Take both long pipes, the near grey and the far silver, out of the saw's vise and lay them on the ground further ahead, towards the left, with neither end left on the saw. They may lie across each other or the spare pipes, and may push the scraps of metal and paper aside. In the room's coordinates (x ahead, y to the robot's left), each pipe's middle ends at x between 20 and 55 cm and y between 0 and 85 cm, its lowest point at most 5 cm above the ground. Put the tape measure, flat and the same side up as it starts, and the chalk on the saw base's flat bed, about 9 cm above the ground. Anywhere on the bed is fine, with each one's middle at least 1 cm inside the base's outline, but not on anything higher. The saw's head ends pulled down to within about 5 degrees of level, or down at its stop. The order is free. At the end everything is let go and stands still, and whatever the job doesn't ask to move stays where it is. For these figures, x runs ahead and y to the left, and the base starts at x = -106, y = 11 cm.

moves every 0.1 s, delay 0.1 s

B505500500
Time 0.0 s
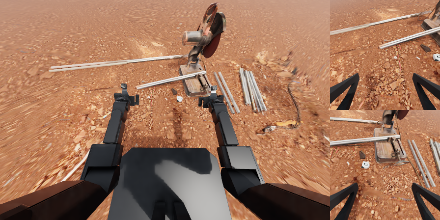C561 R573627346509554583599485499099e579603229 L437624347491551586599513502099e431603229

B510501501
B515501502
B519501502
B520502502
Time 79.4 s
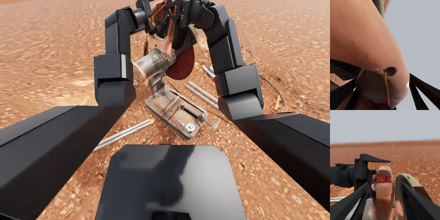C561 R504526380425500566566504575050e575566292 L495532394579495562468411533070e448563296

R500500500500500500461 L500500500500500500460
R502500501499501500465 L500499500501500500460
R502500502499501500465 L500499500501500500460
R502500501500501501465 L500499500501500500460
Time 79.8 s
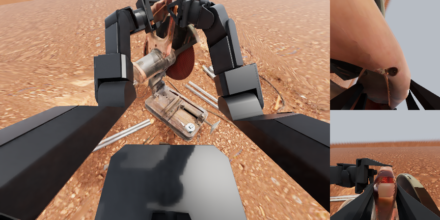C561 R503526380424500565565503576036e574566292 L495532394579495562469411533057e448563296

R506502497 L505500495502500501490
R511503492 L509500491503500503490
R520505483 L518501483505500505490
R528509477 L525501476507500506490
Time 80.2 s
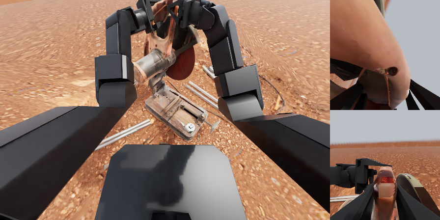C561 R506526378425500566566503575036e577569290 L498532392578496562470410532057e450565295

R530511473502500501490 L526503473508500507490
R528511473 L524503474508500507490
R527511473501499502490 L522504475508499507490e498516488
R526511473501499502490 L521505476508499508490e496515488
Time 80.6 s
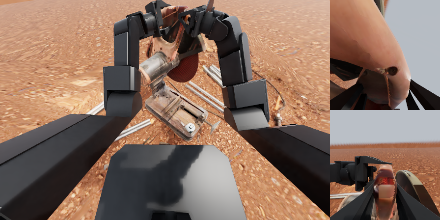C561 R515530370425497566566503575036e583575282 L507534385578497562477406525057e453571291

R526512474502499501490 L521506475508500508490
R524512474 L519505477508499508490
R524512474502500501490 L519505477508498508490
R524512474502500502490 L519507478508498508490
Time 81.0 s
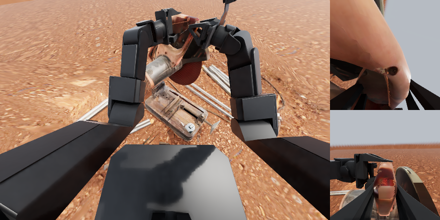C561 R525535361424495565565503576036e591581272 L516537376579499562485403518057e454576287

R524513475502500502490 L519507479509498508490e491509492
R524512476503500502490 L518507480509498508490e489507493
R523513476503499502490 L517507480509499508490
R522513476 L516506480510498508490
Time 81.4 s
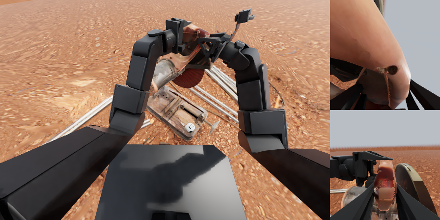C561 R535542352425492565565503576036e597585260 L526542367578501562494401510057e454581283

R522513477502500501490 L515505481510498508490
R521513477503500502490 L514504482510498507490e491503496
R520512478504500502490 L515503483511497507490e490502498
R520512478504499502490 L514502482511498507490
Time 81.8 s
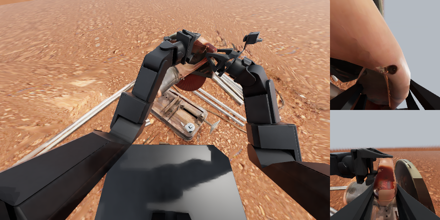C561 R544551343425490565565503576036e603588247 L535549359578503563503400501057e455584279

R519512479505499501490 L514501483512498507490
R518511480505499502490 L513498484512498506490
R517510481505499502490 L514497484513498505490
R517509482506499502490 L514495484513498505490e494498503
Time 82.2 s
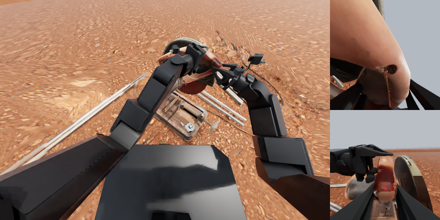C561 R552562336425487565566503575035e607589234 L544557351577505563513401492057e455587275

R516509483507499502490 L514494485513498504490e493496505
R515509483507499501490 L515492484514500504490
R515510485506499501490 L515491484515500504490
R514509486507498502490 L516489485515499503490
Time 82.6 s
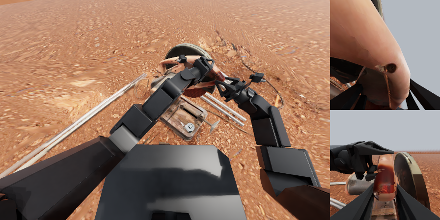C561 R560575328426484565566501575036e607591224 L552568343576507564523404482057e455589273

R513508489508498502490 L515487487515499502490
R513507491508499502490 L515484487515500501490
R512506494508500503490 L515482489515500500490e502492510
R512506495508500503490 L517480489516500500490e503491511
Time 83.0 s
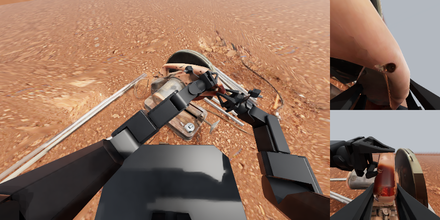C561 R566586323425481564565500576036e606591219 L558578337576508565531408475057e456590271

R510505498506500502490 L516480490514501500490
R508503500504500502490 L514479491512502499490
R504498502503500501490 L510479494508502498490
R502497503501500500490 L507481495505502498490
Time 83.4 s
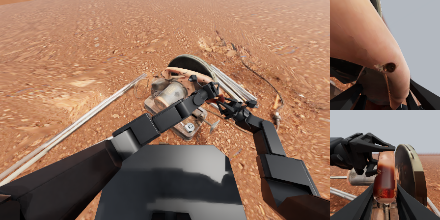C561 R570597319426481564565501576036e605592217 L563587332576510564538413469057e457590271

R500490505503500500490 L504474498505501497490
R500490506503500500490 L503477498504500496490
R500490506503500499490 L503480499503500496490e499494508
R500491505502500499490 L503483498502500497490e498494508
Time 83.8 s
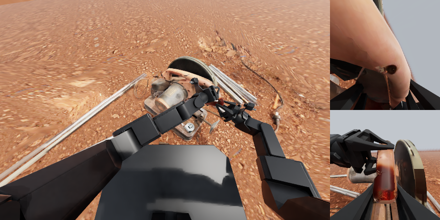C561 R571602318426484566566504575035e605592216 L565591331576513563540413470056e457590271

R499491506 L502482499503501498490
R499493505 L502486498503501499490
R499496505501500499490 L502489498502501500490
R500497505 L502492498
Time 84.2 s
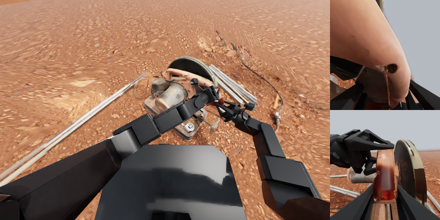C561 R571602318426484566566504575035e605592216 L565591331576513563539413471056e457590272

R500498504 L502494497502502500490
R500500504500500499490 L502498497501502501490e497494508
R500502504 L502500497e497493508
R499503503499500498490 L502502496500502502490
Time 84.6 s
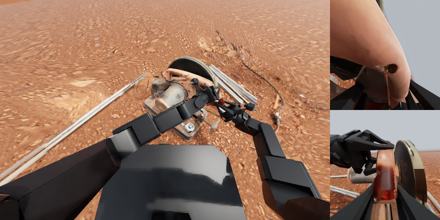C561 R571602318426483565566504575035e605592216 L565591330577513563539413471056e457589273

R499502503 L501502497
R499502503 L501501497
R499502503 L501501497
R499502503 L501501497
R499502504 L501501497
R499502504 L501501497
R499502504 L501501497
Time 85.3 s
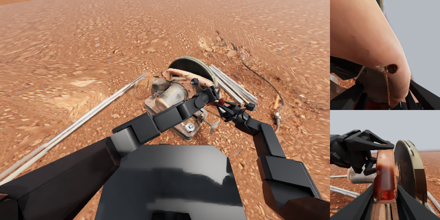C561 R571602318426483566566504575035e605592216 L565591330577514562539413471056e457588274

R499502503 L501501497
R499502503 L501501497
R499502504 L501501497
R499502504 L501500497
R499502504 L501500497
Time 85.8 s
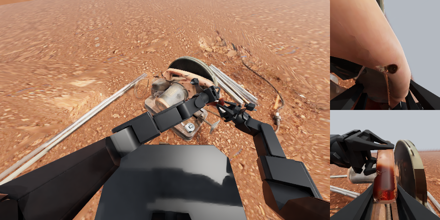C561 R571602318426483566566504575035e605592216 L565591330577514562539413471056e456588274

R499502504 L501500497
R499502504499500498540 L501500497501501501540
R499502504499500498540 L501500497501501501540
R499500502500500499535 L500500498501500500535
R499498500500499500515 L498499500500499499514
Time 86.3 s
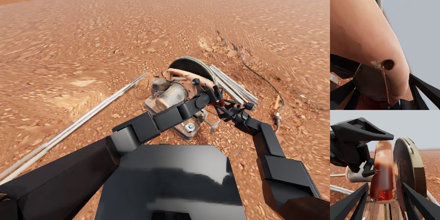C561 R571603319427485566567504574073e605592216 L567591329578514561540414469093e457588274

hold
hold
hold
hold
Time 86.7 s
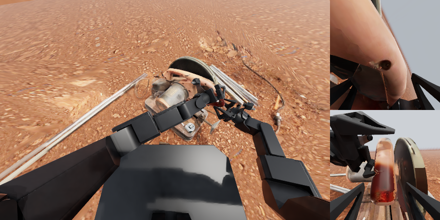C561 R571603319426486566566504575075e606591216 L567591329578514561540414469095e456588274

R504496496 L491500494
R508492493 L483499488
R514487487 L476499484
R518483482 L474499483
R519482480 L477490482
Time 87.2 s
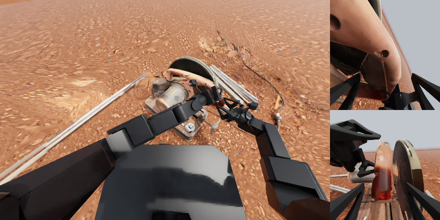C561 R574600317426485566566505575075e608590214 L561589325578514561540414469095e451589272

R518481481 L480484483
R513485485 L485484487
R507490489 L489489491
R503492493 L492494495
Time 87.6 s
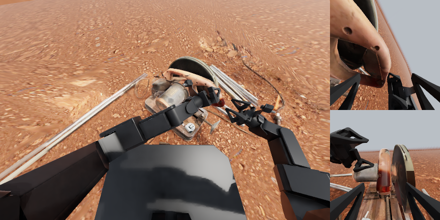C561 R580595311426486566566505575075e612586208 L554584320578513561539414468095e445590270

R503493494 L492497496
R504494494 L492498497
R504494494 L492498497
R503494494 L492499497
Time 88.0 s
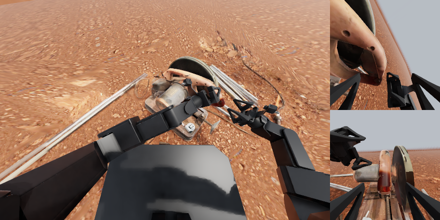C561 R582594310426486566566504575075e613585207 L553581318578513561539414468095e443590269

R502494495 L493499499
R501495496 L495502500
R501496497 L496504501
R501497497 L496504500
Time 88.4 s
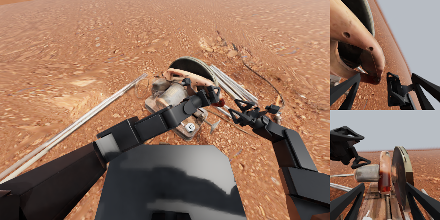C561 R582593309426486566566504575075e613585206 L552580317578512561539414468095e442590269

R501497497 L496504501
R500497498 L496504501
R500498499 L497504501
L499502500
hold
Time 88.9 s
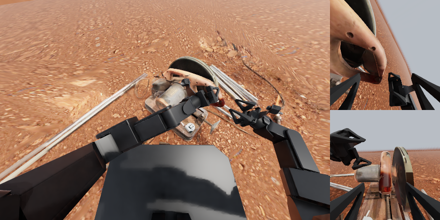C561 R582592309426486566566504575075e614584206 L551581317578513561539414469095e442590269

hold
hold
hold
hold
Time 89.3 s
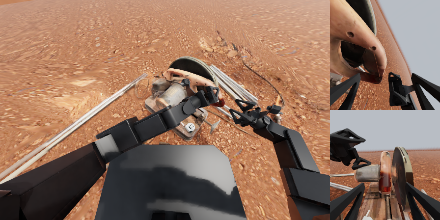C561 R582592308426486566566504575075e614584206 L551581317578513561539414469095e442591269

hold
hold
hold
hold
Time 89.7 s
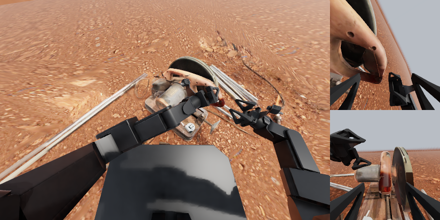C561 R582592308426486566566504575075e614584206 L551581317578513561539414469095e442591269

hold
hold
hold
hold
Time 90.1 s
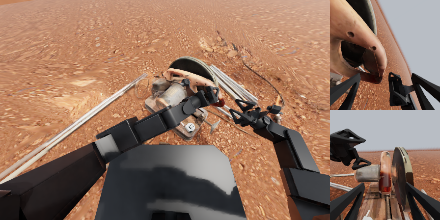C561 R582592308426486566566504575075e614584206 L551581317578513561539414469095e442591269

done
